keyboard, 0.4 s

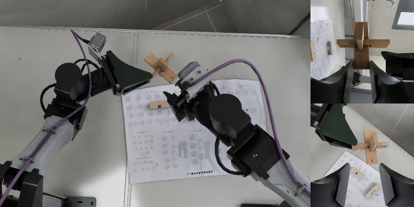R 47 767 170, -63 37 69, 74 0 68, 53. L -24 824 208, 90 11 43, 10 -99 3, 27. Camera 1028, 0 99 17, 100 0 0

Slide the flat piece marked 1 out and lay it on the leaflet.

L> a9 r2 s5 k3 l2 x27
